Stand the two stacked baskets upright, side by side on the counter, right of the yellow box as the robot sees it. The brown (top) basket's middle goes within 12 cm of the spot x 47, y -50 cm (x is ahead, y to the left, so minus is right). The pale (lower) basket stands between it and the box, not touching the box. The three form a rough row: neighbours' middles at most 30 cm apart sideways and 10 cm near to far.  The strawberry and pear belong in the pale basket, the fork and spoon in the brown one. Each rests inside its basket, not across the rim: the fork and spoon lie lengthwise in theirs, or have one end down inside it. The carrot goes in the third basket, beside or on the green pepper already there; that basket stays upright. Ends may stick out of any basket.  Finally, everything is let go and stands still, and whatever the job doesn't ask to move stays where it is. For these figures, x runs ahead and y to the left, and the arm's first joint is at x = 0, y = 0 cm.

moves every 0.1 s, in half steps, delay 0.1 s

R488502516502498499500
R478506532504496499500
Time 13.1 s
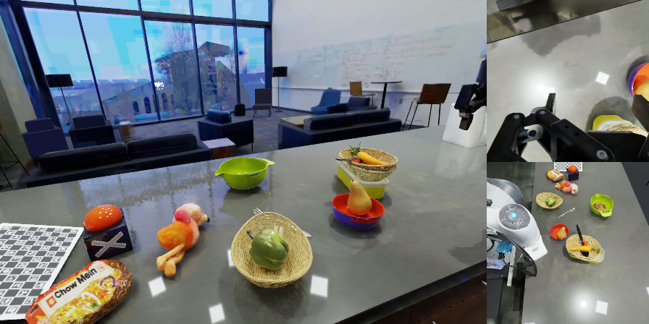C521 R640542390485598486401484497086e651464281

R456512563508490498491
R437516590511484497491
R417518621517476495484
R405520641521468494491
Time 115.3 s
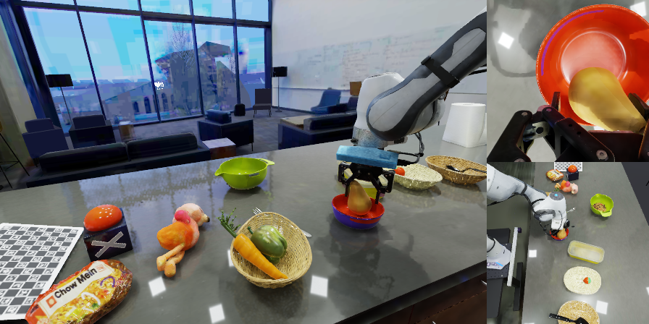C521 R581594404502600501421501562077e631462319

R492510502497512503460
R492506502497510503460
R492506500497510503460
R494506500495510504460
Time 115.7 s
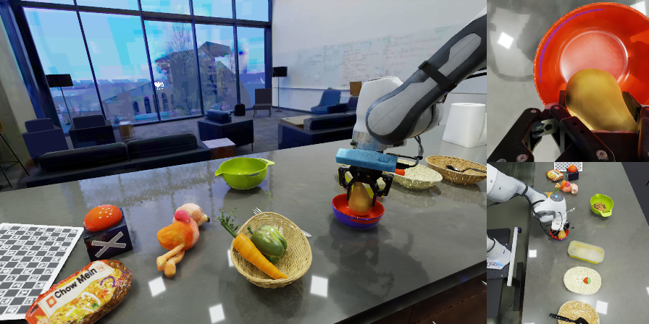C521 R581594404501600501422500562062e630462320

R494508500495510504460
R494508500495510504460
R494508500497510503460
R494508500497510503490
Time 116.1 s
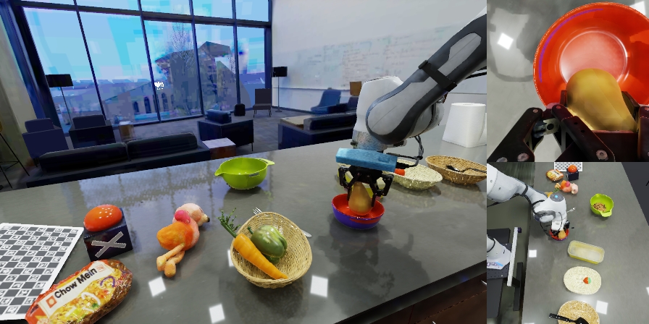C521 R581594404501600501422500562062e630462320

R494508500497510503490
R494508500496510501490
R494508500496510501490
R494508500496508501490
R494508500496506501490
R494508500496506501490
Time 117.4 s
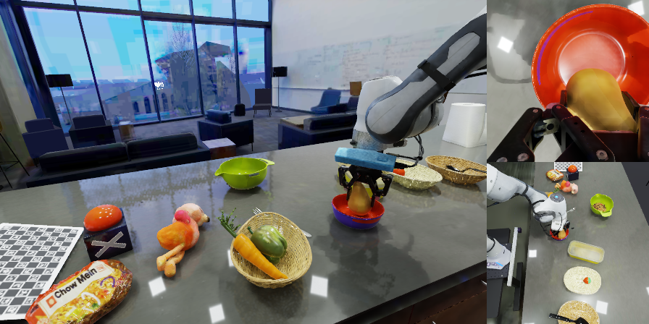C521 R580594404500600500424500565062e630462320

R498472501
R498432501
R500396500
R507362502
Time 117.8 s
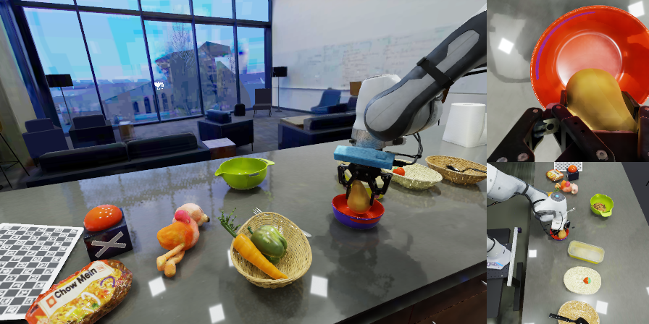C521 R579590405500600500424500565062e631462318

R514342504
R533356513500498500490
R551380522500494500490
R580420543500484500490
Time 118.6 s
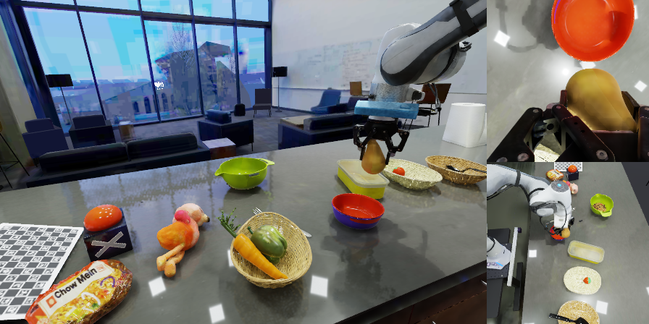C521 R597566417497600502418496556062e639460310

R640494598507452504490
R637498601507452504490
R635502603507452504490
R633504602507454504490
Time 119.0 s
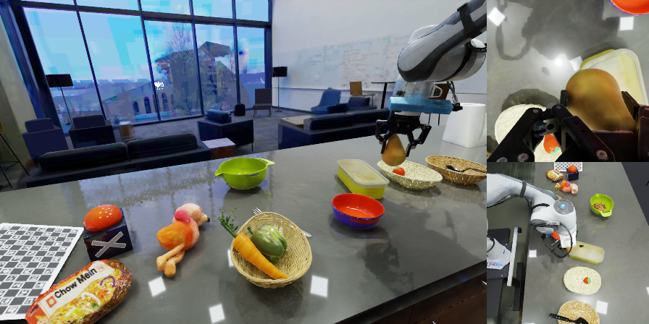C521 R619566430494600505407493537062e640461315

R633506602507456504490
R622506595507462504490
R614506589507466502490
R596504576504474501490
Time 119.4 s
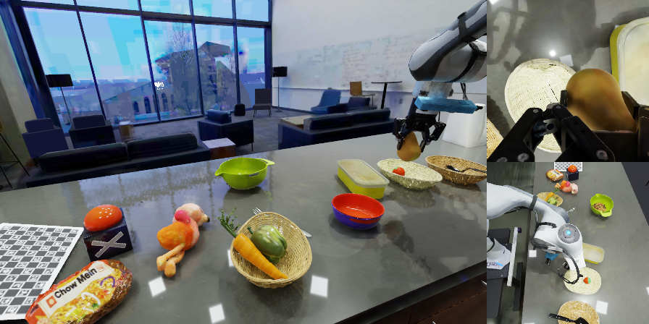C521 R639568442490599507403489520062e640463325

R582502565504478501490
R559498549502484499490
R544494537500486500490
R526490524500490500490
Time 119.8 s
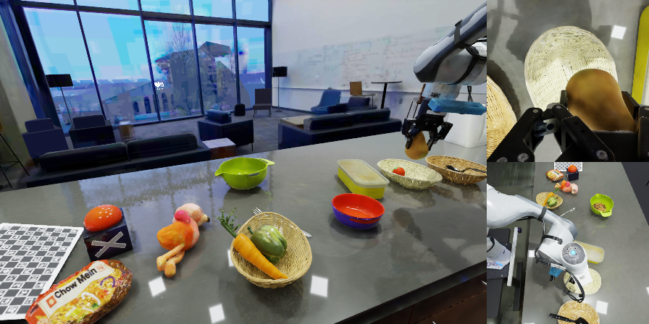C521 R649570450490599509402489513061e639465332

R515488514498492501490
R511486507498492501490
R507486504498492501490
R509486502498494501490
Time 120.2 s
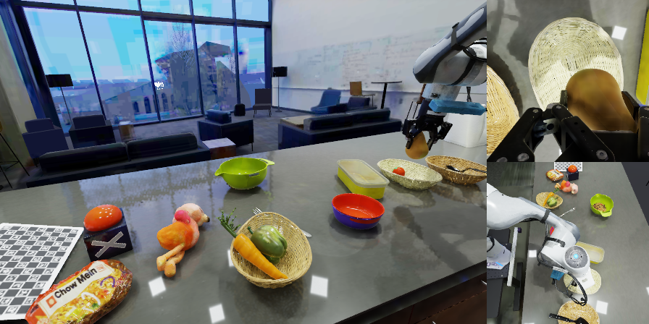C521 R650570451490599508401489512061e639466334

R509486502498494501490
R509486502
R509486502
R509486502
R509486502
R507488502
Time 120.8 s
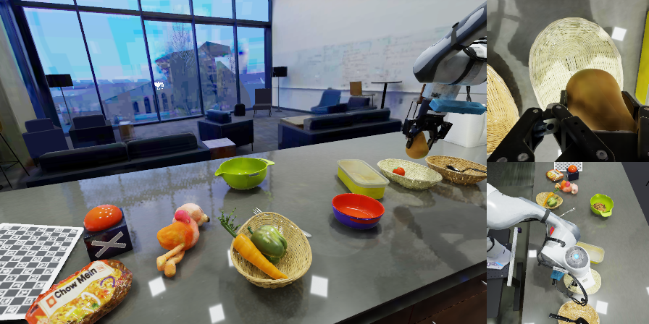C521 R650569451490599508401489511061e639466334

R505492503
hold
hold
hold
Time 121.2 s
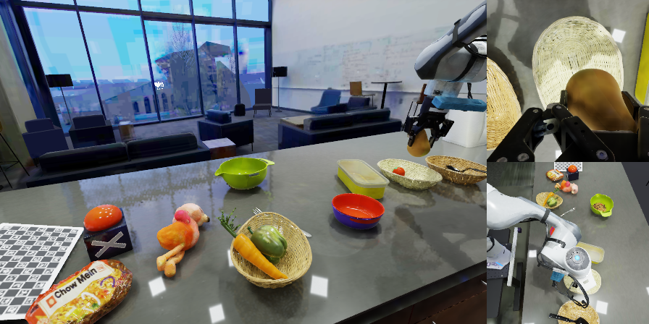C521 R651568452490599507401489510061e639466335

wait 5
R498518499495502506490
R498538499491504511490
R500564500485506519490
R505586503480508525490
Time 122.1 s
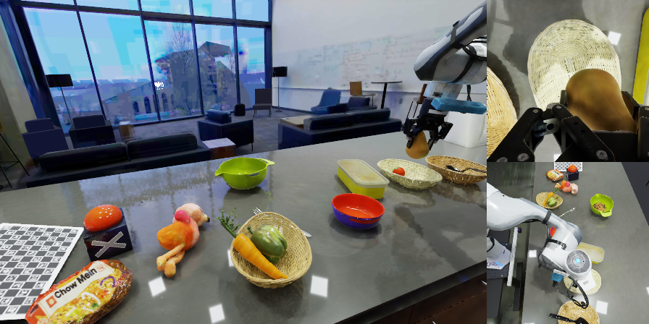C521 R649572451484599504402484512061e639468338

R510592505485508519490
R513590509490504509490
R509582508495502504490
R502574508
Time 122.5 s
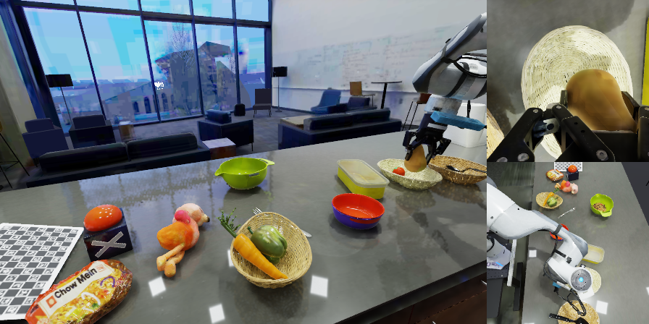C521 R650586450476597497404477515061e638472346

R503560510
R505550511
R507532508
R509518508
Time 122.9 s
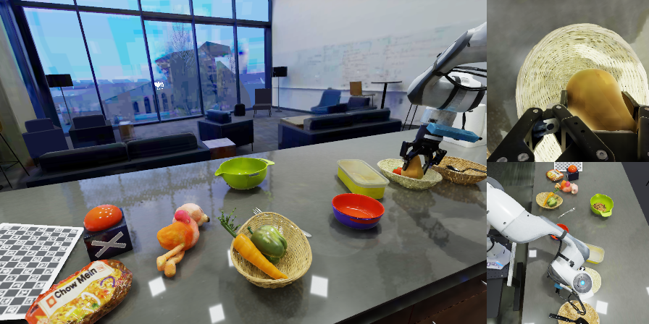C521 R649594450476597496404477515061e637475350

R509506508504502499525
R508506506504502499525
R508506506504502499525
R508506506504502499518
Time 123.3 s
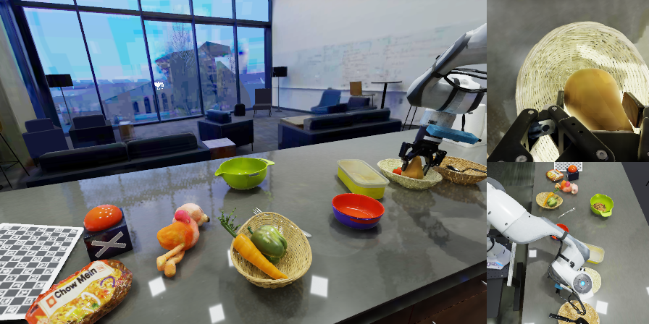C521 R650594451476597496404477515077e637475351

R508506506504502499509
R508506506
R507506502
R504506501
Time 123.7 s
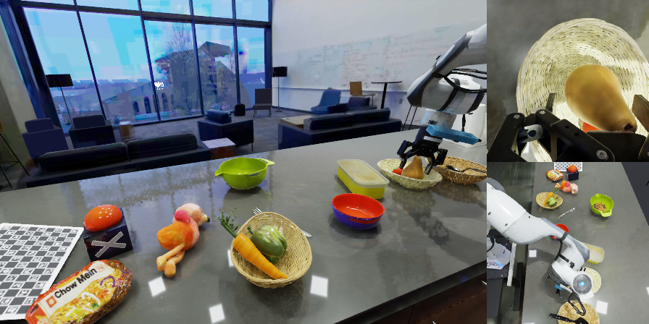C521 R650594452476597497404477516086e637475351

R501504498
R499502496
R499502496
R499502496
R501502496
R501502496
R501502496
R501502496
R501500496
R501500496
R501500496
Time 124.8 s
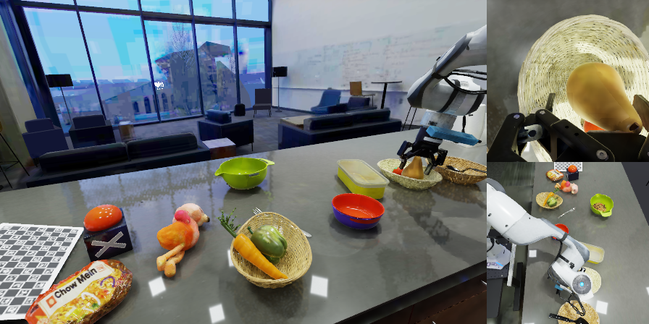C521 R650595452476597498404477516086e638475351

R501500496
R499498496
R499498496
R499498496
R499498496
R499498496
R499498496
R501498496
R501498496
R501498496
R501498496
R501498496
R501498496
hold
R504480499
R509462502
R517426501
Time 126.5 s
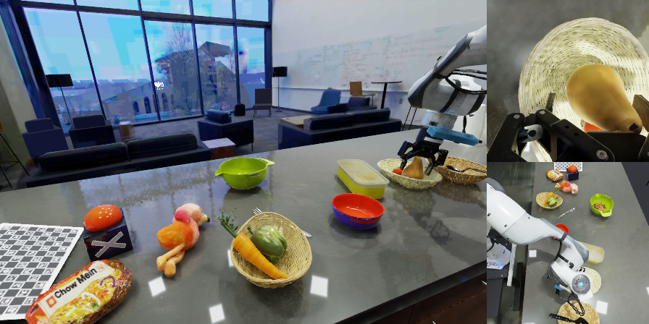C521 R651594452477597498404477515086e638474350

R525398501
R527376498
R524364497496504501500
R502380491496502501500
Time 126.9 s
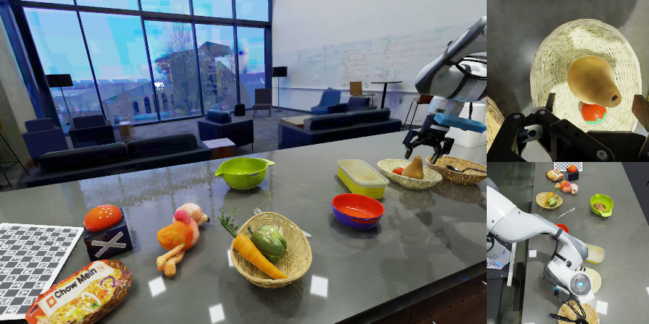C521 R654579452476597500404477513086e640471344

R478400484
R437434471495494497494
R404458460497490497494
R369480445498484494491
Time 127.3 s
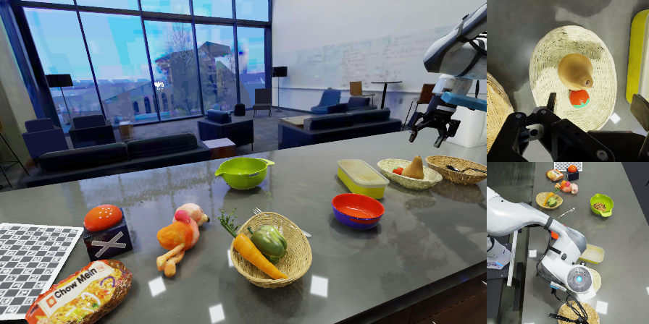C521 R649566449476597500403477509080e640467336

R351492434502480493500
R346496431507476494492
R345496430508474493500
R349494428509472495492
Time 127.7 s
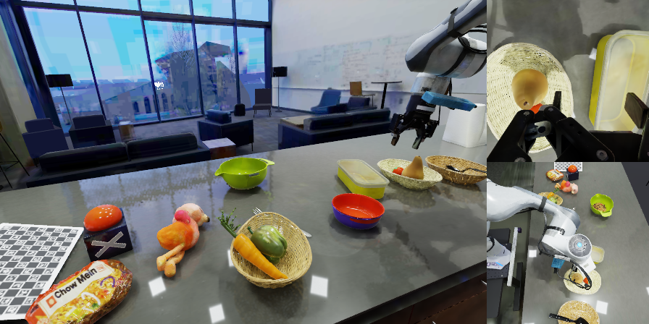C521 R625566440479598499402479494070e638464328

R353494429510472493500
R354496431510470493493
R355496433510470493500
R355498435511468495491
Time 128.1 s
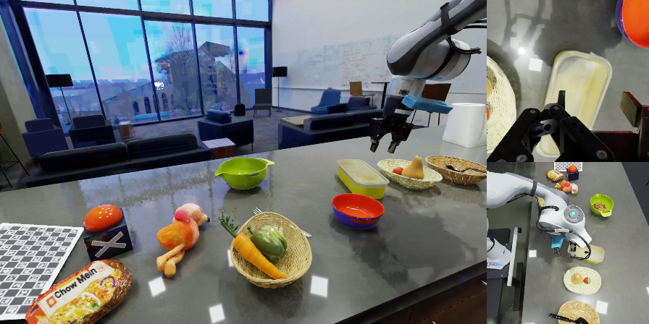C521 R601565430482598500405483475061e637462320

R356498439511468495495
R357500441512468492491
R355500441512468492500
R353502442510468493492
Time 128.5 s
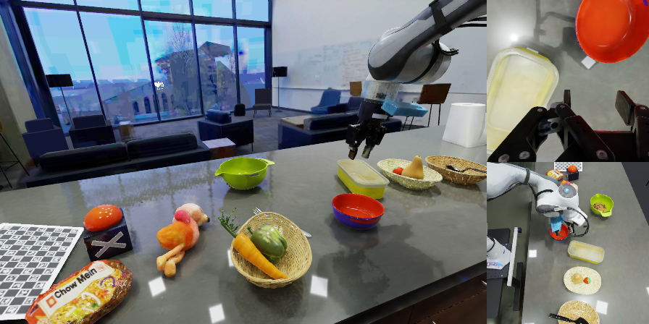C521 R578565420485599504412488455052e635461315

R352502444511468495500
R352504446511470495492
R350506451508472493500
R348510454507476494493
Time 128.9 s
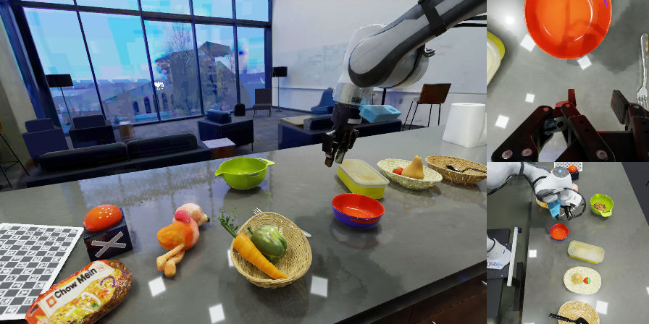C521 R555565409487599508422494438042e631461314

R344510459507478494500
R353510469505482494492
R361510475505484494500
R380510484503490497495
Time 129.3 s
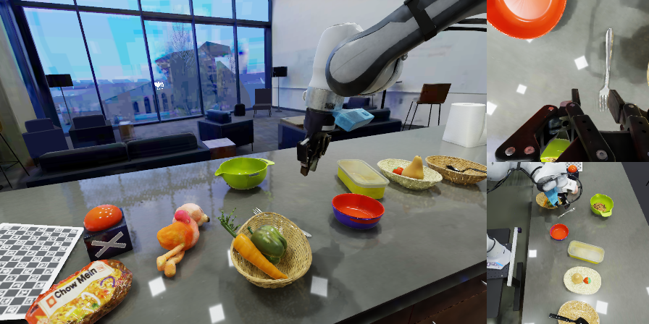C521 R535566399488599510432499427034e626462316

R395510492501494498500
R418508499
R437506504499500498500
R457506509
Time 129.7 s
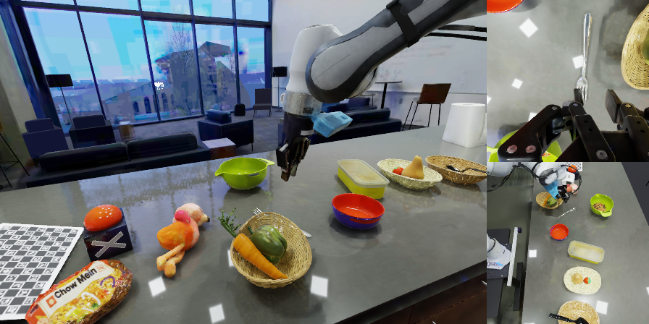C521 R523566396488599511436501423032e621464319

R470504511
R479504513497506497500
R483504512497506497500
R484504509497506497500
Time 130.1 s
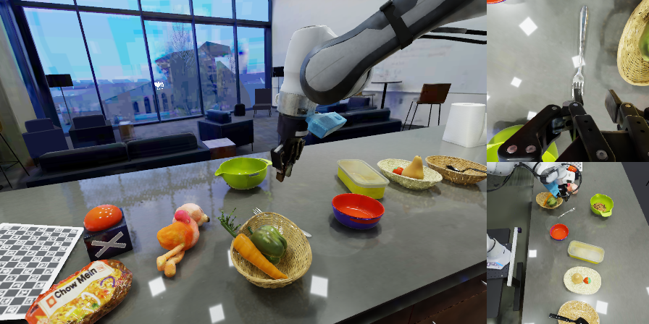C521 R521566396488599511436501423032e619464320

R484504509497506497500
R486504508497506497500
R486504508497506497500
R486504508497506497500
R486504508497506497500
R486504508497506497500
R488504508497506497500
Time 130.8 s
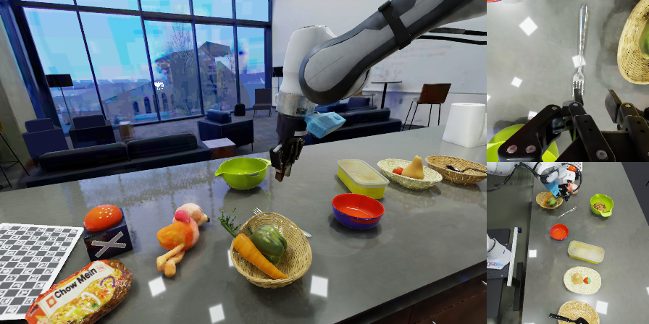C521 R520566397488599511436501424032e619465321

R491504505
R497502503
hold
R504498501
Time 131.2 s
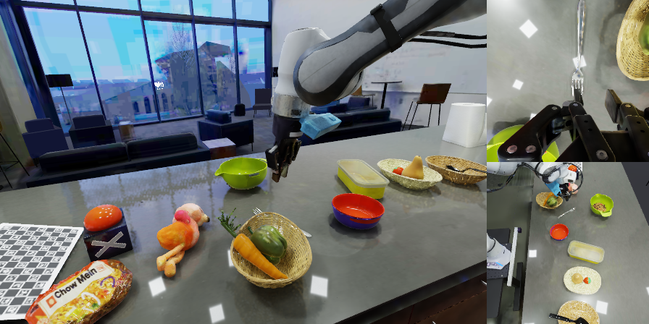C521 R519567397488599511434501425032e617465322

R504498501
R504498501
R504498499
R502498499
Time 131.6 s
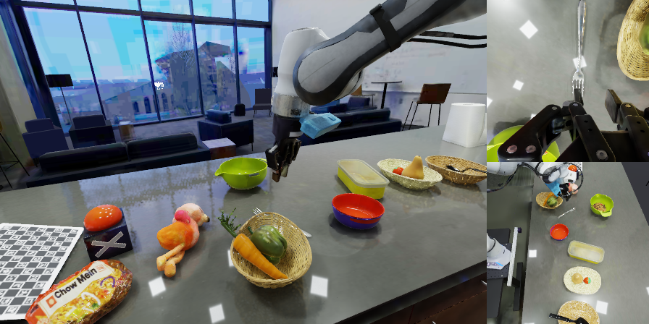C521 R519567397489599511434501425032e617466323

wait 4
R507516502494500500500
R509532503490498501500
R513560509473496502500
R516582510458494506500
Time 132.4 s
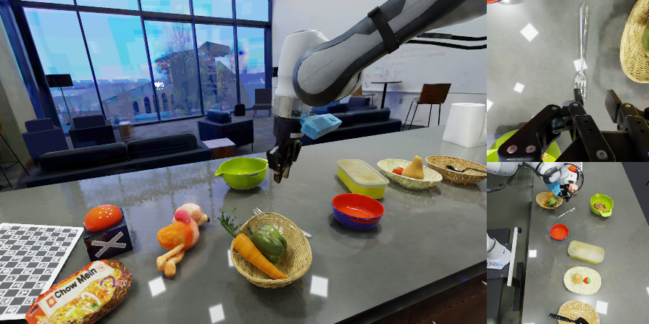C521 R521570397491599507433499425032e616467325

R512592511456494507495
R507592517461494510495
R494586508473494508500
R485578498484494509500
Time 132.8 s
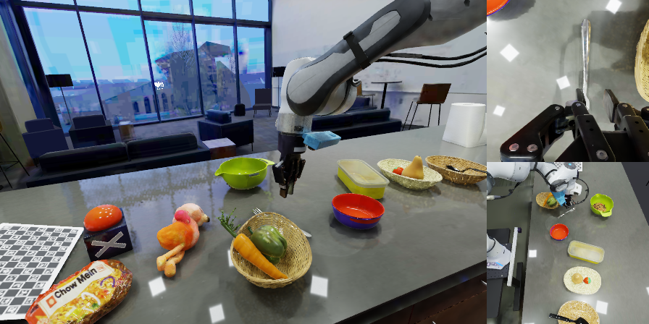C521 R524585399490599489434485427028e611471332

R478570490490494509500
R476566489495496510500
R474564491499498511500
R476566490499498511500
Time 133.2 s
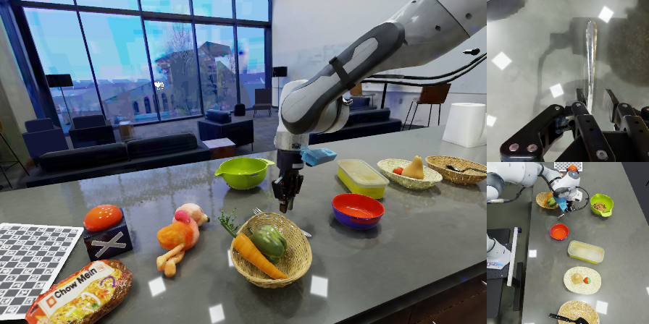C521 R523596398491598485435483426028e607475338

R479554492499498511500
R483544491499498511500
R488524493501498510500
R490510495501498510500
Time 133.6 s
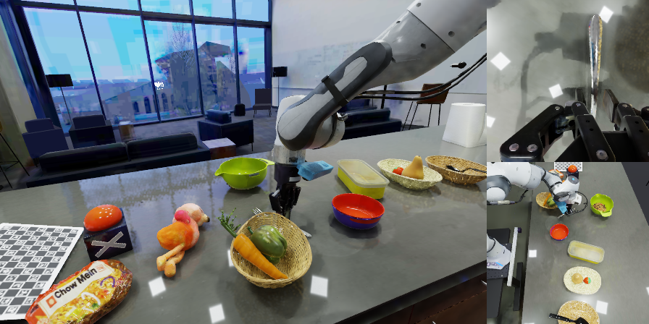C521 R521603397491598484435482426028e605478340

R491500497501498510472
R493498496501498510472
R493498498501498510476
R493498498500498508486
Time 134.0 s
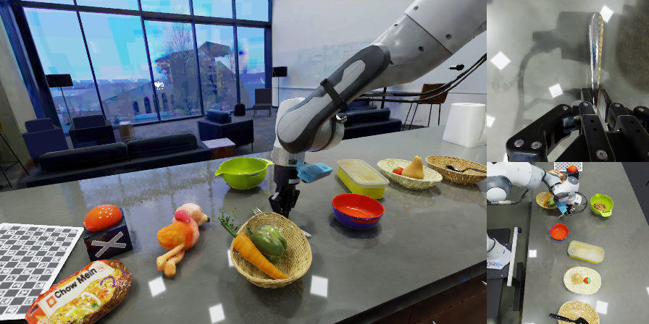C521 R521604397491598485435482426008e604478340

R493498496500498508492
R493498496500498508492
R493498498500498508492
R495498497500498508492
R495498497500498508492
R495498497500498508492
R495498497500498508492
R495498497500498508492
R495498497500500508492
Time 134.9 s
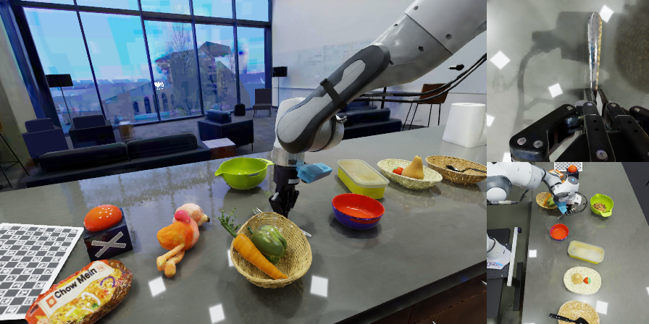C521 R520604397490598485436482426008e604478340

R499500496500500506492
R503500497
R505500496
R505500496
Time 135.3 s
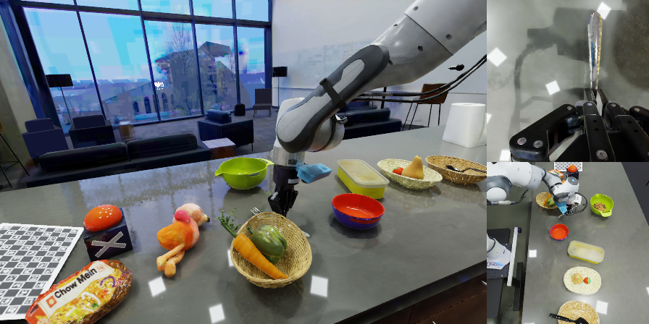C521 R520604397488598484436481426008e604478340

R505500496
R505500496
R505500496
R505500496
R505500496
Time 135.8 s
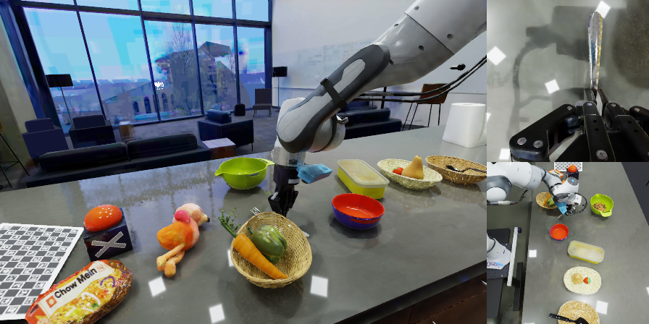C521 R520603397487598485436480426008e605478340

R506500498
hold
hold
hold
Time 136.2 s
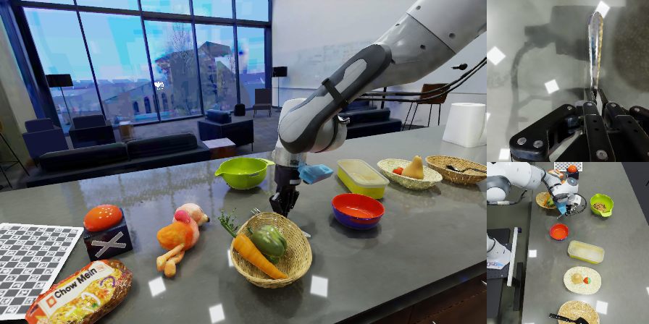C521 R520604396487598484436480426008e605477340

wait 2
R500480500
R500460500
R500418500
R501382498
R506344498
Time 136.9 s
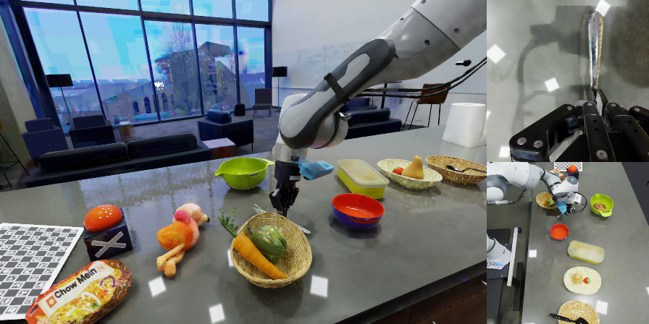C521 R520597397486598485437480425008e608475337

R511322501
R533330511
R556348521499506496492
R594390536499512496492
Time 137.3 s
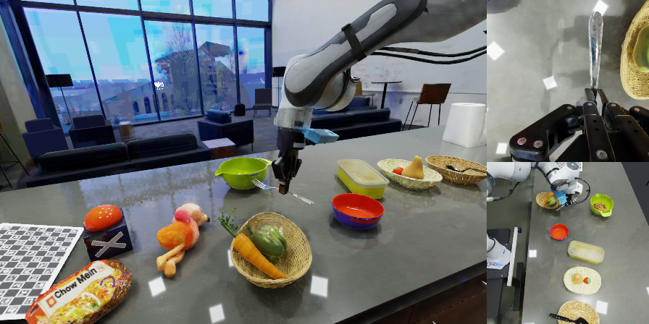C521 R523573398485598486438480424008e615469330

R623422549499516498492
R649456558499518498492
R663478555499520498492
R668486552502520499492
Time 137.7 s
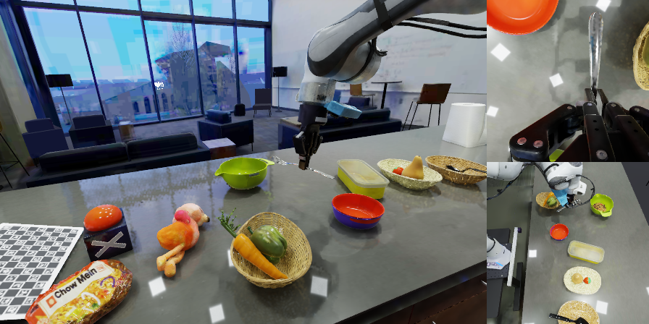C521 R543564408485598488431481430008e624465325

R667488550502522501492
R663486549503522503492
R660484552506524505492
R657484555507524504492
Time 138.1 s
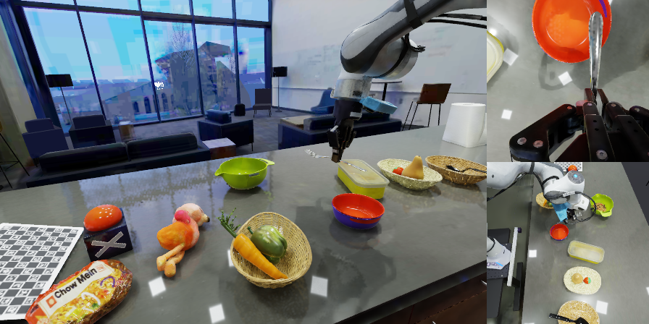C521 R570563417483598491424481438008e631462320

R655486558507526504492
R654486560507526504492
R654488562507528504493
R655490564509528503492
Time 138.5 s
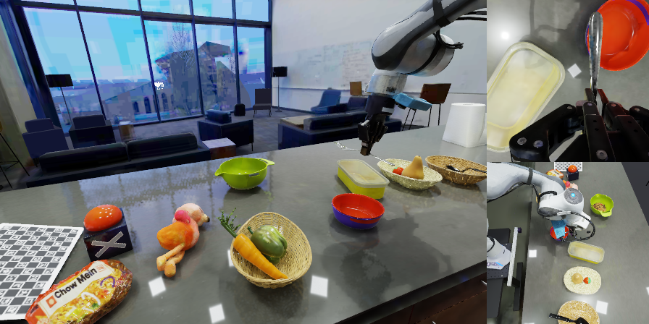C521 R595562426481598497416482449008e636461318

R654492567509528503492
R654496567507528504492
R654496569507528504492
R654502575507528504492
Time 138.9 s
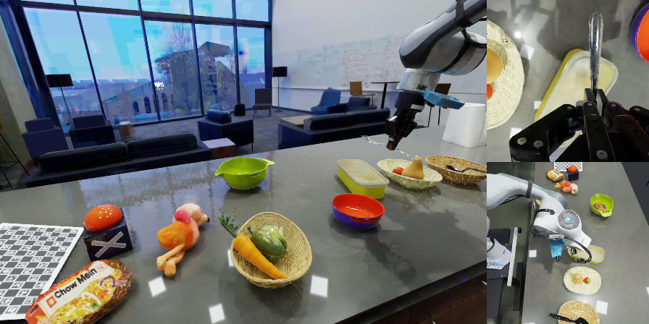C521 R620561434479598504410482461008e640461318

R656506581507526502492
R656508587507526502493
R655510593504524501492
R658514595504524501492
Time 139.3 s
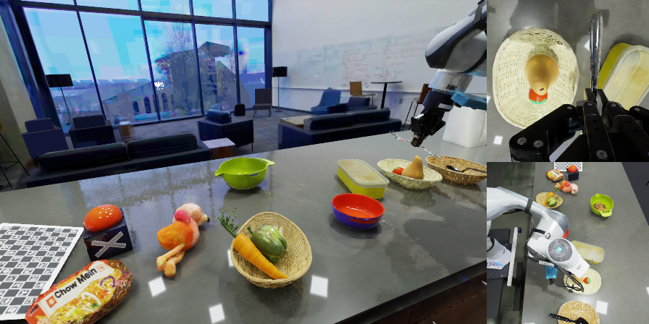C521 R645563442477597511406481473008e643462323

R659516598504522499493
R661520598504520499492
R661520598502518499492
R652522594502516499492
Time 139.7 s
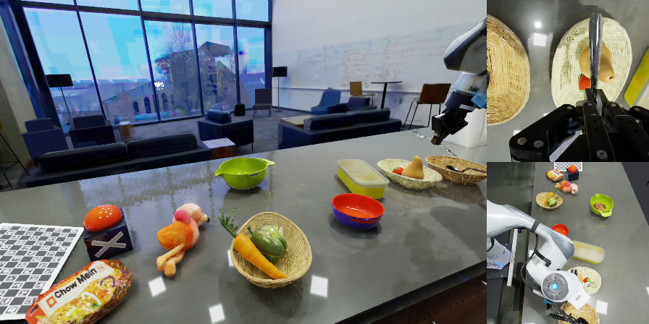C521 R669565452478596518403480485008e645466333

R641522587500512500493
R617518578498508499492
R598514569496506499493
R570508558
